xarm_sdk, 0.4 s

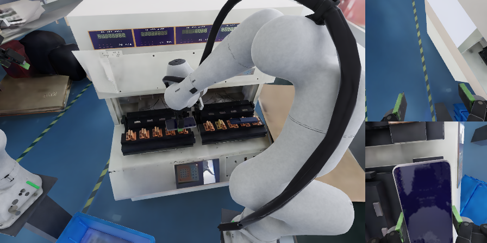R 416 -131 111, 0 0 -100, -93 -37 0, 73. L 347 539 405, 48 0 -87, 1 -100 0, 88. Camera -229 -271 772, 71 13 -70, 18 -98 0
right.set_servo_cartesian([415.6, -130.8, 110.6, 179.8, -0.2, -68.3])
right.set_gripper_position(712)
left.set_servo_cartesian([346.9, 539.3, 405.3, 179.8, -29.0, 0.8])
left.set_gripper_position(850)

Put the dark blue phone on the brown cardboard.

right.set_servo_cartesian([429.5, -185.8, 111.6, 180.1, 0.0, -68.4])
right.set_gripper_position(327)
